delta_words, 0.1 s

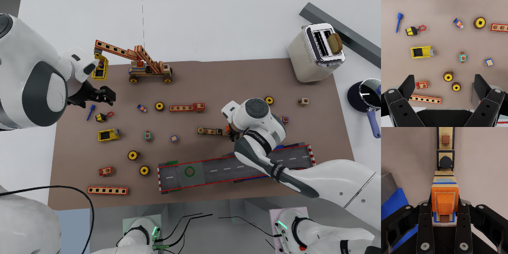R 207 846 181, 0 100 0, 8 0 100, 32. L -305 562 209, -3 100 2, 99 2 10, 87. Camera 934, 1 97 23, 100 -1 0

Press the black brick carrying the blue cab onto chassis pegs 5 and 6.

R down 2 away 3 tipaway 0 close 32
